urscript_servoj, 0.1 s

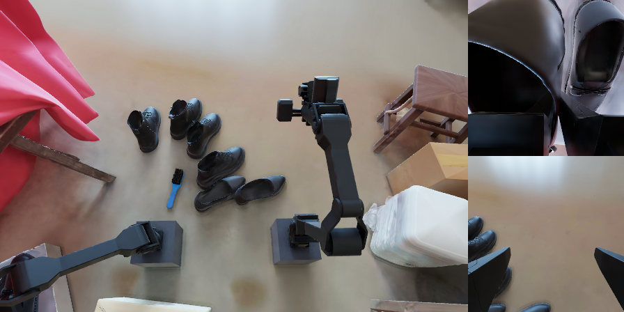R joints 0 70 74 -44 0 0, 355 -251 439, 77 0 -64, 0 -100 0, 86. L joints 120 148 130 -79 12 -87, -198 675 158, 24 0 -97, -45 89 -11, 3. Camera -154 -18 1085, 46 -2 -89, -2 -100 1
servoj([0.0009, 1.2279, 1.2938, -0.7659, 0.0030, -0.0001]) # right
rq_move(0) # right
servoj([2.0882, 2.5777, 2.2721, -1.3814, 0.2153, -1.5201]) # left
rq_move(247) # left

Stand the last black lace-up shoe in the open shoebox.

servoj([2.0882, 2.5818, 2.2228, -1.3259, 0.2148, -1.5212]) # left
rq_move(255) # left
